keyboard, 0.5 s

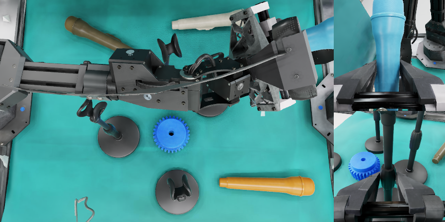R 111 670 201, -93 29 -25, -26 -1 97, 23. L 201 434 195, 83 33 45, 33 36 -87, 32. Camera 798, -1 98 20, 100 1 0

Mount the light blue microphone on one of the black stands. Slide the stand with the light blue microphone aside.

R> d1 s1 x23 L> d1 f1 w1 x32
